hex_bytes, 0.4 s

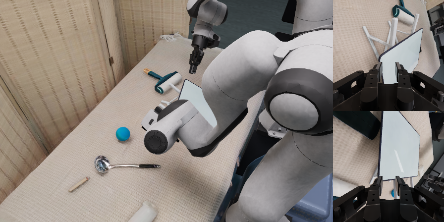R 127 807 952, -25 67 -70, 24 -66 -71, 25. L 30 809 624, 18 68 71, 59 -65 48, 26. Camera 959, 0 76 65, 100 0 0

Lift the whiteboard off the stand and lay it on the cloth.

9307937EE7EE8838597006B17A08197D97C178A712
